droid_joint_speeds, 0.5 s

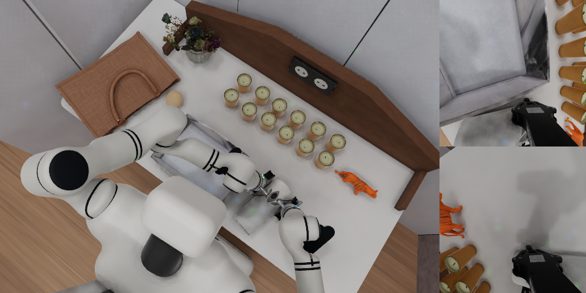R joints 13 110 58 96 21 -74 -35, 287 -166 9, 24 12 -96, -95 23 -21, 0. L joints -67 -125 149 60 -37 -56 -164, 311 -75 10, 27 -22 -94, 93 -21 31, 0. Camera 76 -66 1118, 22 17 -96, 59 -81 -1

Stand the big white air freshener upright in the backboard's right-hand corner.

[0.06, -0.07, 0.02, 0.15, 0.07, -0.14, 0.08, 1.00, -0.14, 0.13, 0.07, 0.17, -0.14, -0.05, -0.14, 1.00]
